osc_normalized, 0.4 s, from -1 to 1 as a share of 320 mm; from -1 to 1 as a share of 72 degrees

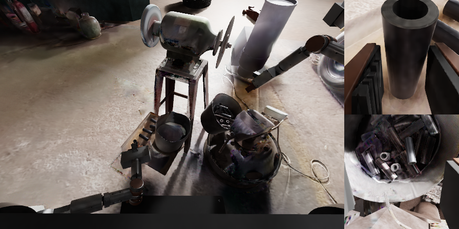R 719 -405 317, 18 35 -92, 58 -80 -19, 45. L 522 215 50, 84 23 -49, 28 -96 3, 21. Base. Camera 156 -2 856, 59 1 -81, 0 -100 -1

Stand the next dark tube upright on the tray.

[0.000, 0.000, 0.000, 0.000, 0.000, 0.000, -0.24, -0.002, 0.001, -0.008, 0.002, 0.001, -0.001, 0.55, 0.000, 0.000, 0.000]
